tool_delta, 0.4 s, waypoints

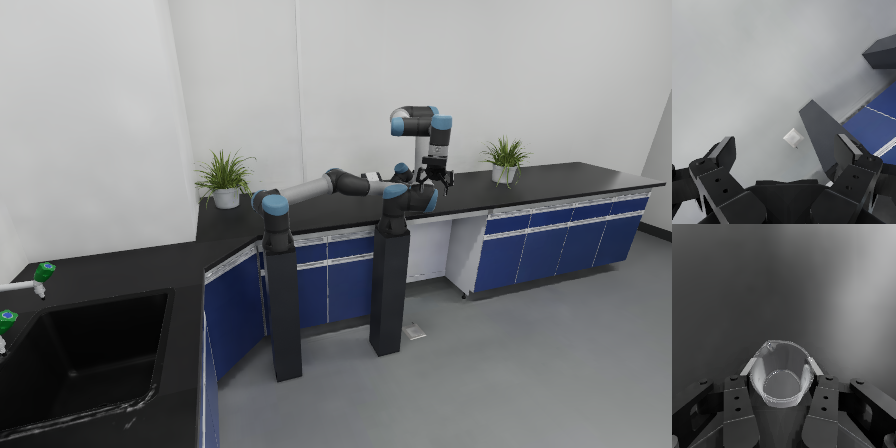R 558 712 2129, 61 71 35, 51 -1 -86, 42. L 397 442 1352, -1 100 -1, -91 0 41, 85. Camera 757, 0 39 92, 100 0 0

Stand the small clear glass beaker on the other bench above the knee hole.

R495500505500500500460 L500500500
